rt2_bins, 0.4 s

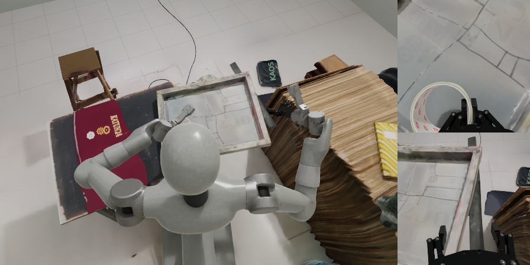R 457 -428 260, 74 31 -60, 38 -93 -1, 71. L 438 10 123, 43 -47 -77, -71 -71 3, 7. Camera -192 3 1244, 48 -3 -88, -7 -100 0

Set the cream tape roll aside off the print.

0 128 128 128 128 128 128 0 135 146 129 130 131 133 255
